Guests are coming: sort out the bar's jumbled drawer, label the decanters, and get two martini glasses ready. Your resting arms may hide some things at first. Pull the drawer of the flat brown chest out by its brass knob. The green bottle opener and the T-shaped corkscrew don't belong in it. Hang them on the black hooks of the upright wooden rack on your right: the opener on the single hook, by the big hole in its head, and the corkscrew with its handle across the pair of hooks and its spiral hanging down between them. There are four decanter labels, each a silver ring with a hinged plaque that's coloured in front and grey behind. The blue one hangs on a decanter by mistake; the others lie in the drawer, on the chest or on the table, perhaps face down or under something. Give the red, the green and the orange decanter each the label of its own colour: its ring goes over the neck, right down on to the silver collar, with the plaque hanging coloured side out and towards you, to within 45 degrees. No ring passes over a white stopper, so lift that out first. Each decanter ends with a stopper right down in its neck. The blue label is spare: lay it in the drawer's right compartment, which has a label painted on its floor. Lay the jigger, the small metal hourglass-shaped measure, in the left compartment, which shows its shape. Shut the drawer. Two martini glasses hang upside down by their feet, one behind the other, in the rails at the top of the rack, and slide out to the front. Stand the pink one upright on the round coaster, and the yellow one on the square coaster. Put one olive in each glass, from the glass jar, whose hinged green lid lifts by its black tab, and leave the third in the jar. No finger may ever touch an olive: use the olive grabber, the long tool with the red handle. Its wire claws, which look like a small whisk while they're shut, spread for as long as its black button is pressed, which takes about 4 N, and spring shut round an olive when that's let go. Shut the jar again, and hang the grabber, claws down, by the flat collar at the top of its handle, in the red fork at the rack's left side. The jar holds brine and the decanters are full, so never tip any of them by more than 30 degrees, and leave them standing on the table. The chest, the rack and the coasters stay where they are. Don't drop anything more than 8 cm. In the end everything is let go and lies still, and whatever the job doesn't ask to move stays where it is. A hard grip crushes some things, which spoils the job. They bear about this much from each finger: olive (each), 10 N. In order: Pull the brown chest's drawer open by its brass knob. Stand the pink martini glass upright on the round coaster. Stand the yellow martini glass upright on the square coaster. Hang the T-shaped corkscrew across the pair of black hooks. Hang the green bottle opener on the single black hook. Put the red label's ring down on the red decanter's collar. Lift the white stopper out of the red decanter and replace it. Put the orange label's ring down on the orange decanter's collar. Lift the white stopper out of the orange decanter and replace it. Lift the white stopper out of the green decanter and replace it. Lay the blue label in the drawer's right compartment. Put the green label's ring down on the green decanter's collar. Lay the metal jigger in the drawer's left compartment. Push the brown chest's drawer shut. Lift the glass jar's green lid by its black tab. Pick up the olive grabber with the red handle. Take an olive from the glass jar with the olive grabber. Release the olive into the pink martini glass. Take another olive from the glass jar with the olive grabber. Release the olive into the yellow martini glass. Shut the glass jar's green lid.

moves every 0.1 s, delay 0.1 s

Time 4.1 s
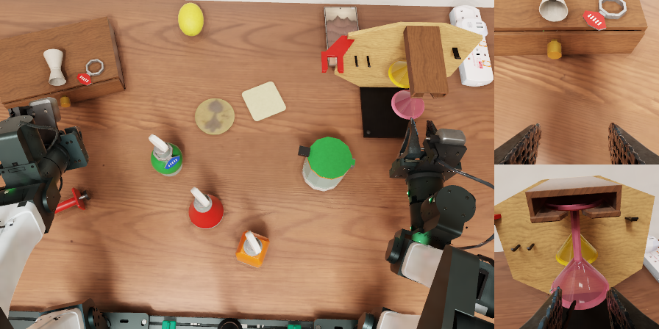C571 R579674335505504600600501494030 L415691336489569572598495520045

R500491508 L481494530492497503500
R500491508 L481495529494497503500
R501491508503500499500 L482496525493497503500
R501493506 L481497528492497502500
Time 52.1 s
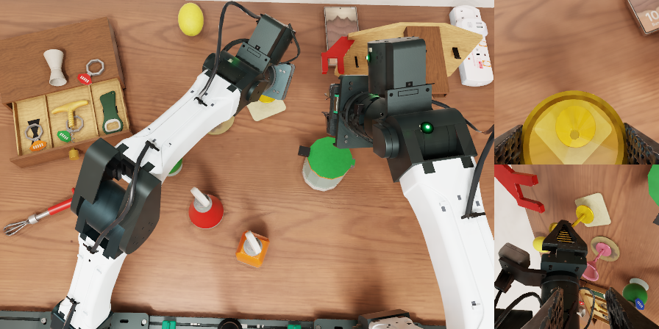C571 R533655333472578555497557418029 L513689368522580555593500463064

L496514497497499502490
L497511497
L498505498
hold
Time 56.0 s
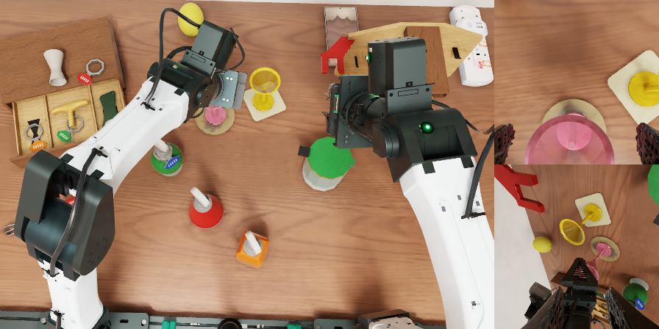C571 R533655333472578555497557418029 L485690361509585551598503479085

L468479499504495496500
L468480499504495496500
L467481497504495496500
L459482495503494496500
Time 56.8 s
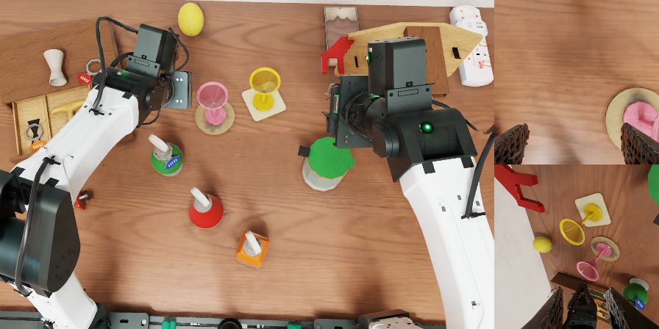C571 R533655333472578555497557418029 L462691359502586551600501495056

L469482498504497497484
L470482498504497497493
L468483497504497498500
L460484496504496498500
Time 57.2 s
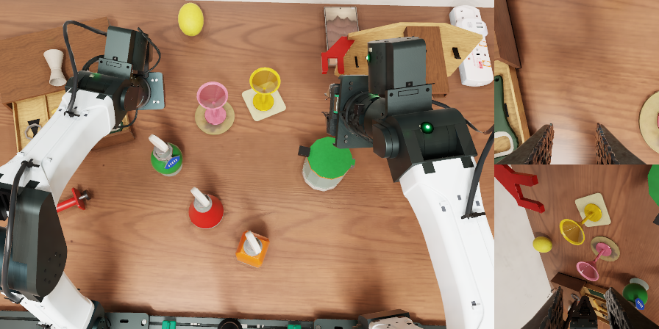C571 R533655333472578555497557418029 L450691358499587550600500502031

L469483498504497498500
L470483497504497498500
L468484497504497498500
L461485495504496498500
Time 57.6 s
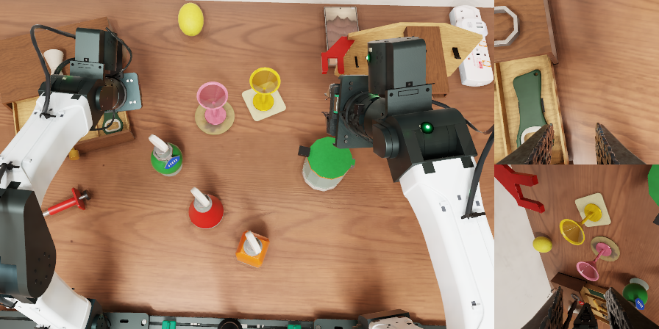C571 R533655333472578555497557418029 L439692357496587549600499509031

L469484497504497499500
L471484497504498499500
L468484497504497498500
L461485496504496498500
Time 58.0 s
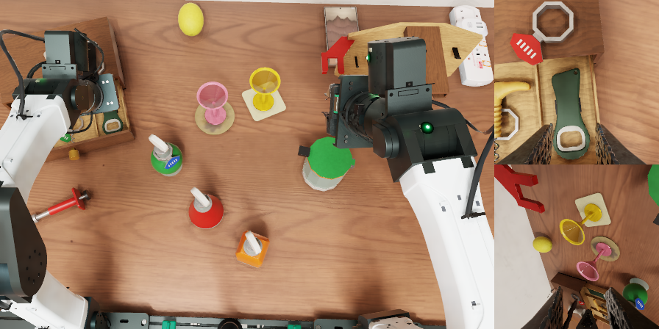C571 R533655333472578555497557418029 L427693356493587548599499516031

L469484497504497499500
L471486497504498499500
L472487497504498499500
L471488497503498499500
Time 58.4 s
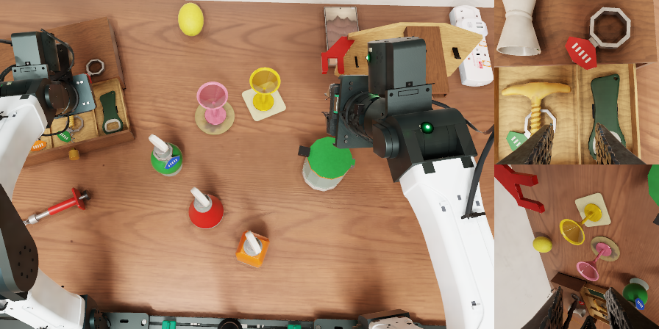C571 R533655333472578555497557418029 L416692355490587547597499523031

L473488498503498499500
L482493500503500499500
L488497502503501499500
L491500502503501499500
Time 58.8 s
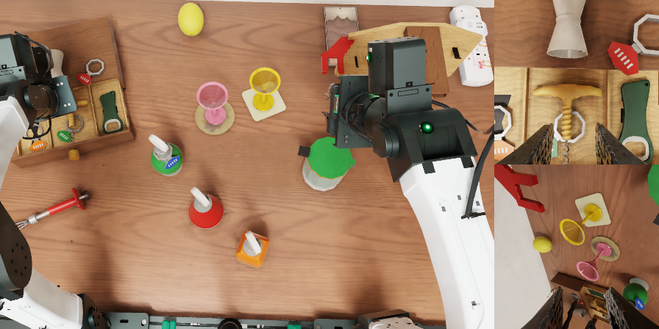C571 R533655333472578555497557418029 L407692354488587547596498528031

L494502501
L496506499
L498508500
L498509499
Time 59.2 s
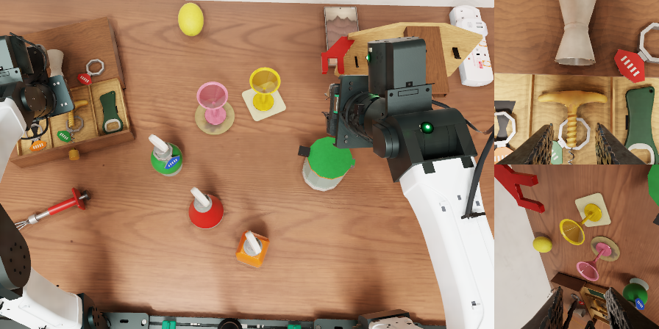C571 R533655333472578555497557418029 L406693355487586549596498528031

L499510499
L498509499
L498506500
L499504499
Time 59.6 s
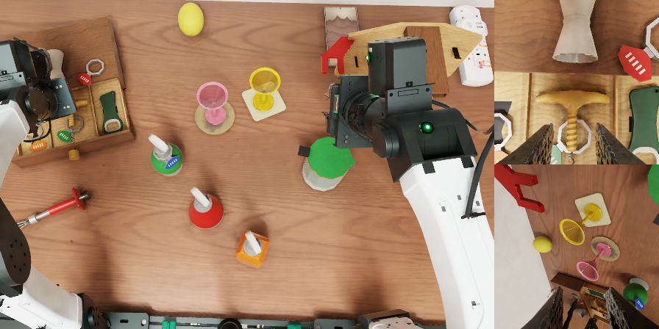C571 R533655333472578555497557418029 L406696355487586549596498528031

L498501500
hold
hold
hold
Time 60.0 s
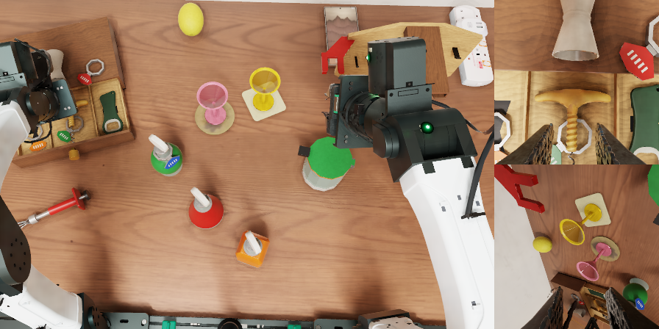C571 R533655333472578555497557418029 L406696355487586549596498528031

hold
hold
hold
hold
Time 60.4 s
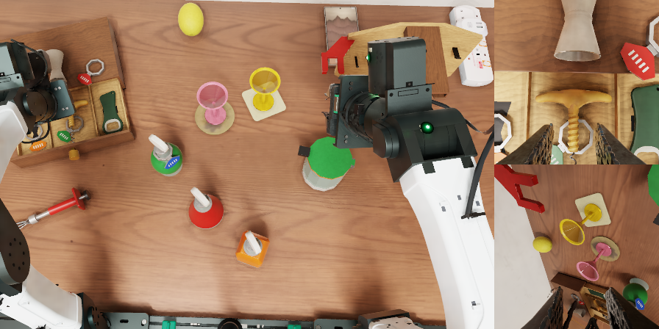C571 R533655333472578555497557418029 L406696355489586549596497527031

hold
hold
L499508500498500499500
L499516500495500498500
L499522500495500498500
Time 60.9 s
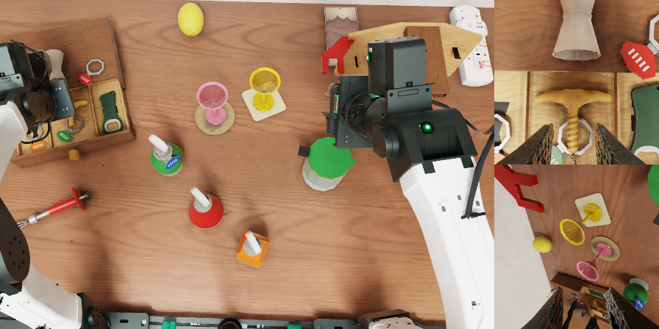C571 R533655333472578555497557418029 L406698355490587548596497527031

L499520502496501498500
L499513504
L499509504
L500507504
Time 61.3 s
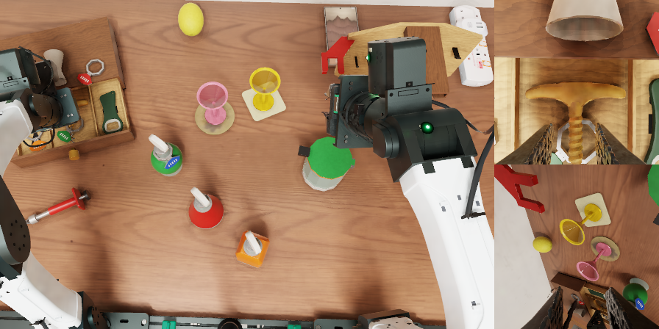C571 R533655333472578555497557418029 L405706354492590543596496527031

L500507501
L501510498
L501512497
L501512498
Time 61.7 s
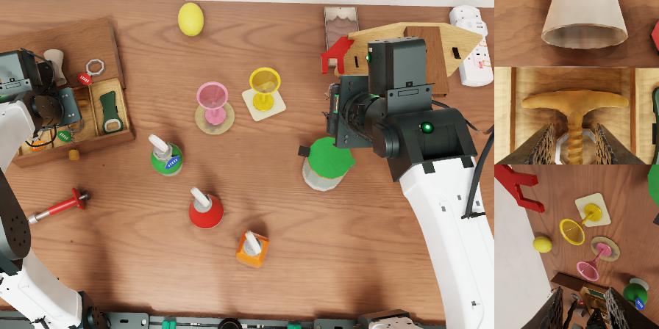C571 R533655333472578555497557418029 L405708355492589545596496526031

L501511498
L501508498
L501504498
L501502498
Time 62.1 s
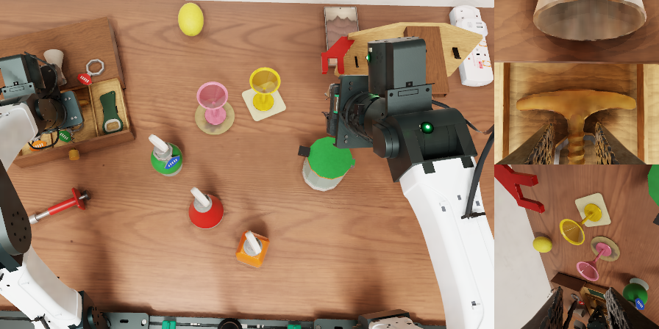C571 R533655333472578555497557418029 L405710355492589544596496526031

L501501498
L501502498
L501501499
hold
hold
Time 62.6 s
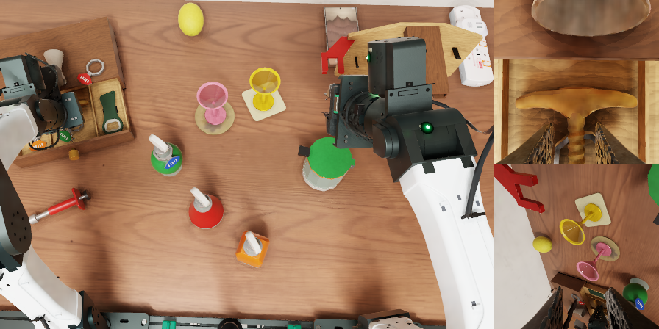C571 R533655333472578555497557418029 L405711355492589544596496526031

R500499500504496500500 L501500500500500500470
R500498500508493501500 L501500500500500500470
R499499498513488502500 L501500499499500500490
R498501492514484503500 L501500500500500500491
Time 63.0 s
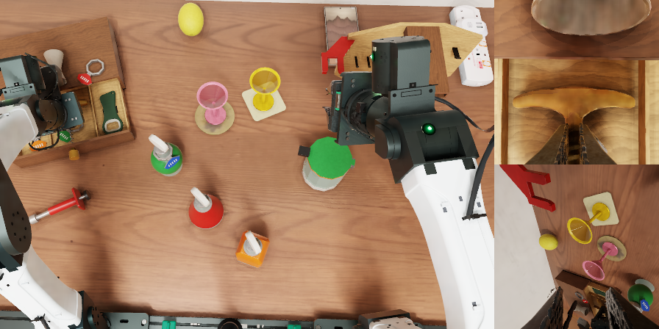C571 R534654335470575559498562421029 L405711355492589544596496526010

R497500490516482503500 L500500500500500500491
R495500489517480503500 L501500500500500500491
R494501489517479503500
R493501488517479503500
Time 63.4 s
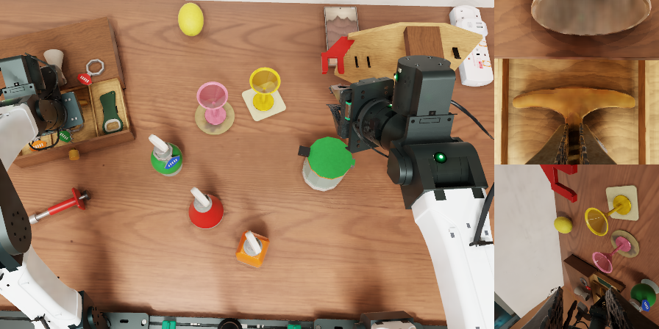C571 R535653335459561568505576435029 L405711355492589544596496526010

R492501488517478503500 L499497501
R491500487517478503500 L499494502501499501491
R491500487518478503500 L498489505
R491500487518478503500 L498483507502499501491
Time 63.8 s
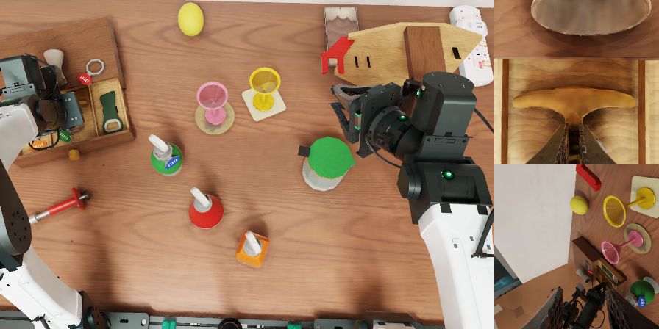C571 R535652335448548570512586450029 L405711355492589544596496526010

R490500486518478504500 L497470507
R490500485518478504500 L497458509503500501491
R490502485517478504500 L505447512506501498491
R491505485516478504500 L513437516509503496491
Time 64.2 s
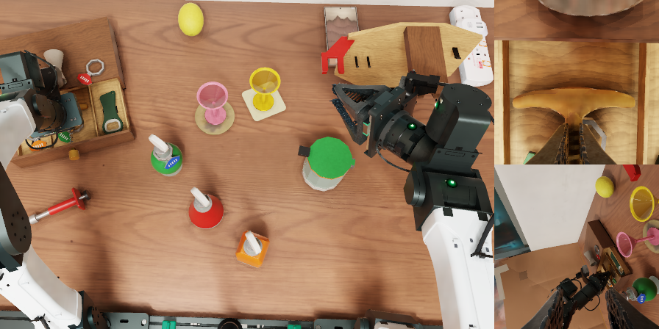C571 R535650335434531569516595473029 L406710352493592538596496527010

R492508487510483503500 L511442516511502497491
R492509486508484503500 L521448516512504494491
R493506487510485503500 L534455511510506489491
R495507488509486503500 L540458509508507487491
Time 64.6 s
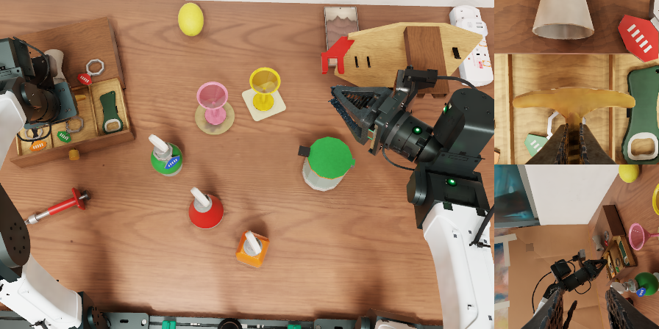C571 R534648334423517561517598494029 L409700353499592540597490524010

R495510488508485503500 L544455511510508485491
R495509488509485504500 L545452511511508484491
R495509488508486504500 L545453510510508484491
R495510486504486504500 L547453509510508484491
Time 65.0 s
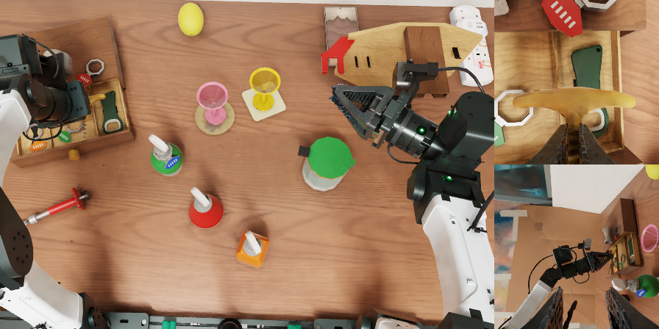C571 R534647334416506553515598513029 L421696351516591539595476517010

R496508486502487504500 L548453508510509483491
R497507486501488504500 L546454506509508483491
R493508488497491504500 L547453506509508483491
R489510491493494504500 L548452505509508482491
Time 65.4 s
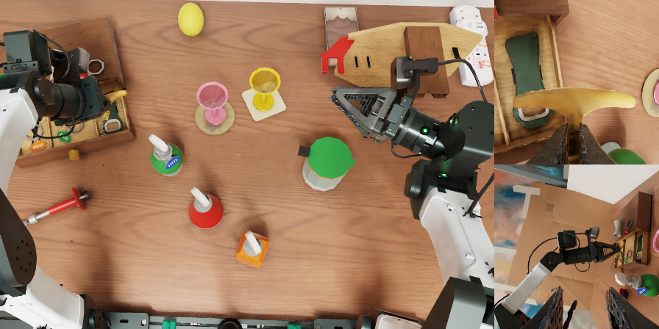C571 R533645332411499545513595527029 L433691350531587538592462511010

R487508494493496503500 L547452504509508482491
R485507497495497502500 L548452503508509482491
R482508499496497501500 L549452502508509481491
R482507502497498501500 L547452502508509482491
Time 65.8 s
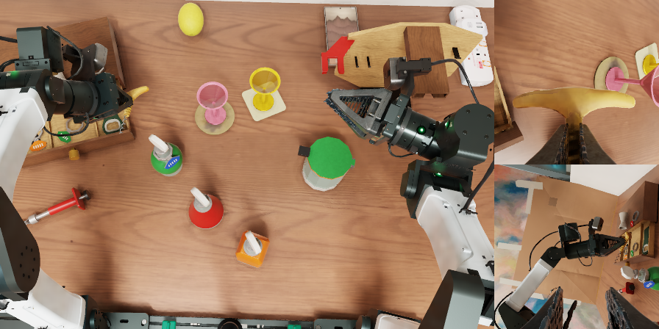C571 R531645331409498540509597525029 L447685349549579536584446503010

R488506503 L548452501508509481491
R493504503 L549450502509509481491
R496502502 L547451501508508482491
R496502501 L548450498507509481491
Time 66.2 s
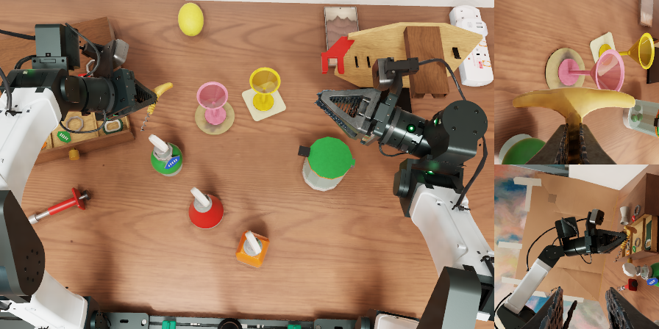C571 R528646331408498539508597522029 L458680349563571532576435497010

R496502501 L548450497507509480491
R497502501 L546452496507509481491
R499502500 L547453493505509480491
L547455490504509480491
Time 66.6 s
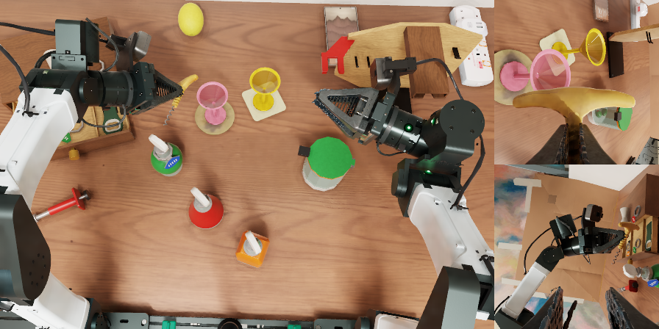C571 R527647332408498539508597522029 L471673349576558529563423489010

L544459488502509481491
L544463484499510481491
R500502499 L545464484499510481491
R500502499 L543467483498510482491
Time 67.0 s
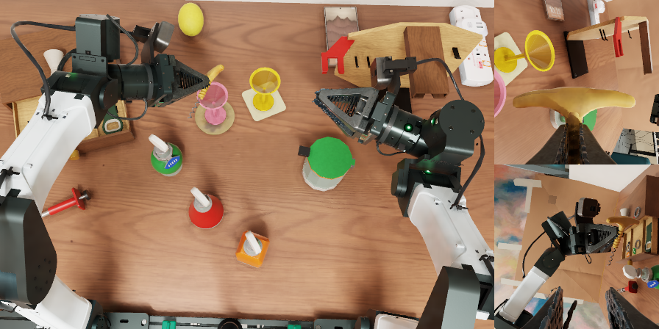C571 R527646332408498540508597523029 L486664349588541525546414479010

R500502499 L542470481496511482491
R500502499 L542471482495511482491
R500502499 L540475483493510483491
L541481483490511484491
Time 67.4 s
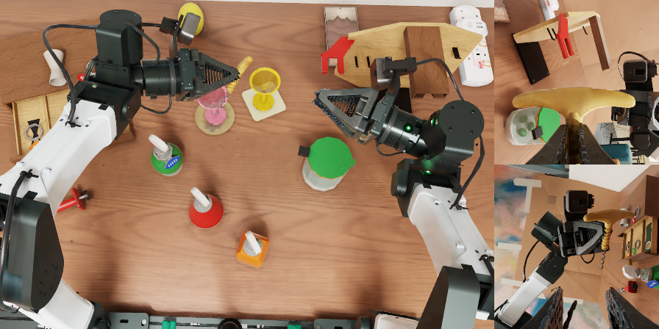C571 R527647332408498540508597523029 L499654346596522518527409469010

L539488486488511486491
L537493488487510488491
L525497490487507492491
L521497492488506493491
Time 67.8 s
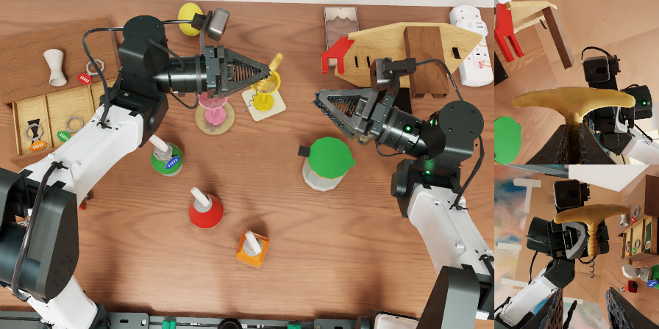C571 R527647332408498540508597522029 L511648343599506508508406467010

L519495494492505494491
L520496494492505494491
L519495494494505495491
L516493496495504495491
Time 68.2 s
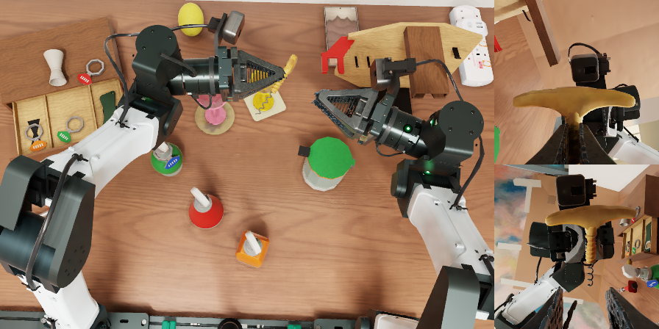C571 R527647332408498540508597522029 L516647342600499503500404472010

L514492498496503496491
L513490499497503496491
L513488499499503496491
L513485499500503496491
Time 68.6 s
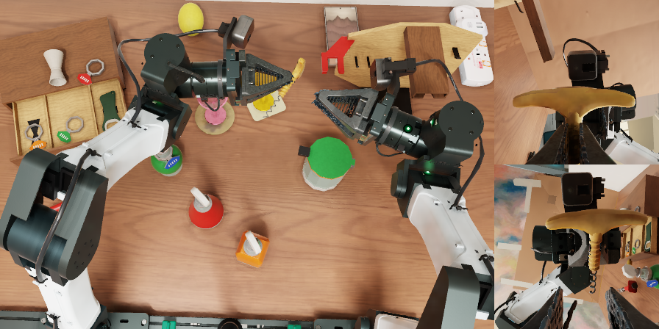C571 R527647332408498540508597522029 L519648340600496500496403476010

L512484499501502496491
L510485500501502497491
L508487501501501498491
L506487501
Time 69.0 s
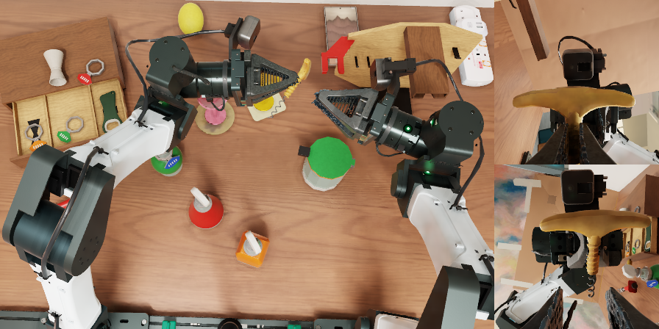C571 R527647332408498540508597522029 L521647340600494498494403477010

L506487501502500498491
L506488501503500498491
L506488501503500498491
L505489501
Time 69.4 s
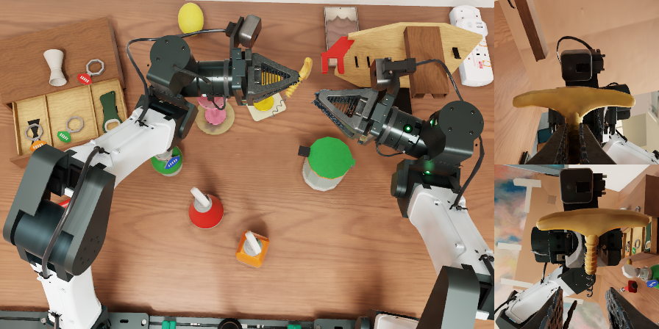C571 R527647332408498540508597522029 L522646340600494498493403477010

L502493502
L501497502
L500499501
hold
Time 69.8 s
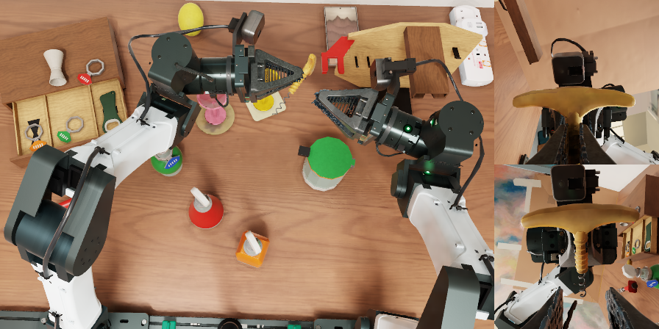C571 R527647332408498540508597522029 L523644340600493498492403475010

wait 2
R494500502
R488499504499499500500
R483499506
R483498510500499500500
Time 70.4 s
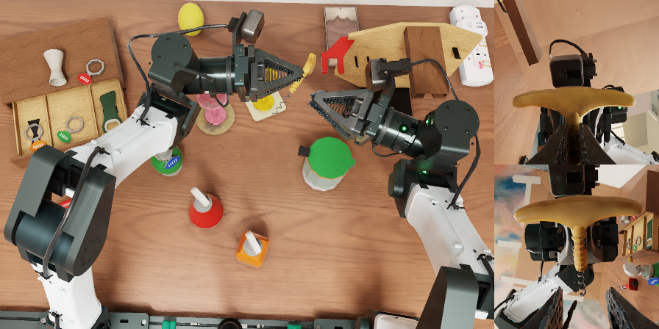C571 R524648331407499538507597521029 L523644340600492498492403475010

R486494512
R490491512
R492488512503502500500
R493488512503502501500
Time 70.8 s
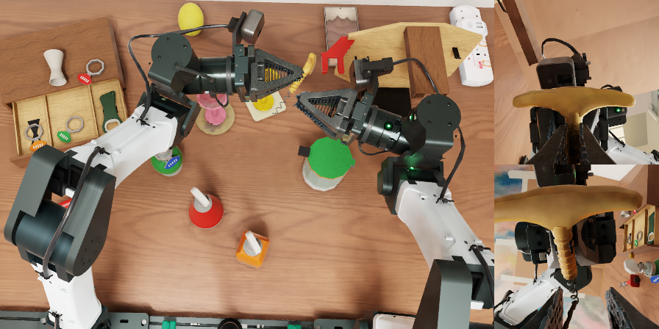C571 R520649332406499535507598520029 L523644340600492498492403475010

R492489512503502501500
R492489511502502500500
R492487511
R494487510503502500500
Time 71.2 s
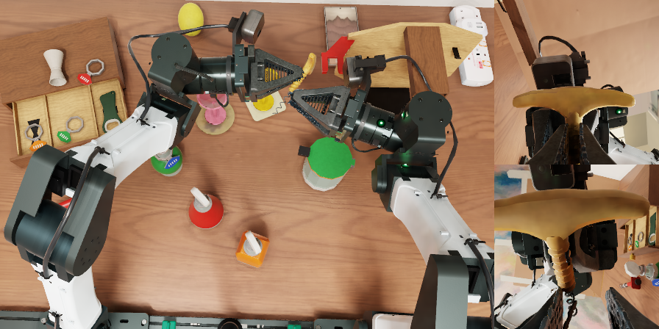C571 R517650333406499535507598519029 L523644340600492498492403475010

R497487509504502500500
R499488508504502500500
R499488508504502500500
R499488508504502500500
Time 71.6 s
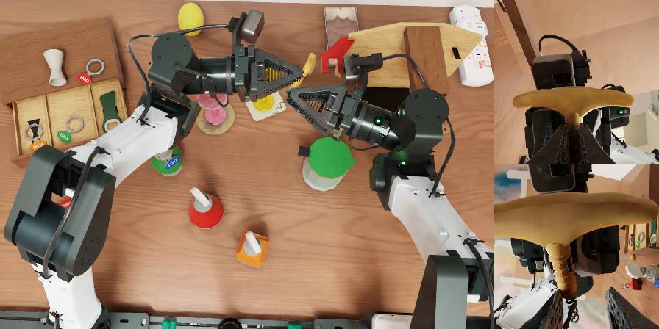C571 R516650334406500535507598519029 L523644340600492498492403475010

R499488508504502500500
R500491506503502500500
R500495503
R500498501
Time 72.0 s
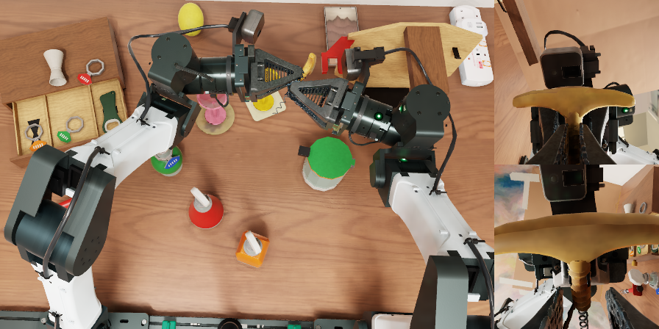C571 R516647336407499537507597522029 L523644340600492498492403475010

hold
R500499500500500500470
R500499500500499500470
R499498499500499500483
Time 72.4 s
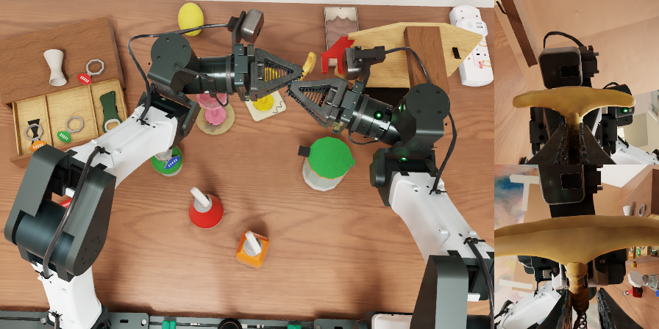C571 R516647336407499537507597522014 L523644341600492499492404475010

R500499498500499500490 L501500498
R500499498500500500490
R500499498500500500490
R500499498
R500499499
R500499498
R500498498
R500498499
R500498498
R500498499
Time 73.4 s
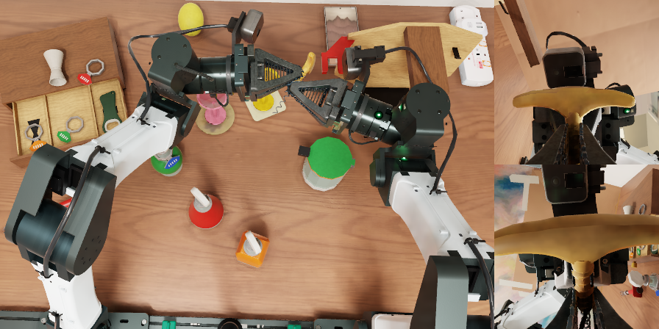C571 R516647336407499537507597521010 L523644341600492499492403475010

R500498499
R500498499
R500498499
R500498499
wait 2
L500499499500501500521
L500499499500501500521
L500499500500500500516
R500504501 L497499502
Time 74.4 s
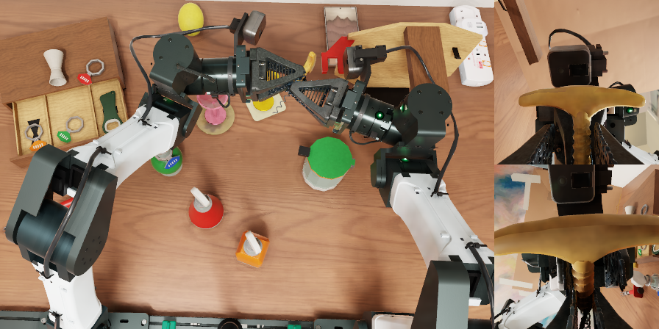C571 R516646336407498537507597523010 L523644340600492498492403476030

R500504501 L497499502
R500504501 L498499502
R500504501 L483500503
R500504501 L469502503
R504508503500502497490 L458505502499498500500
R509513505501504493490 L450509503497495501500
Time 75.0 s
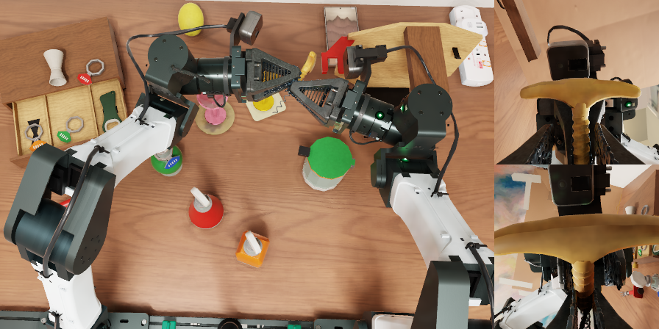C571 R516646336407499537508597522010 L520645340600492497491404474030

R510511505504505492490 L459504500497495501500
R515505507512508487490 L462503499498489502500
R521505510515511483490 L461505501499483503500
R525506513519513479490 L457509505500477505500
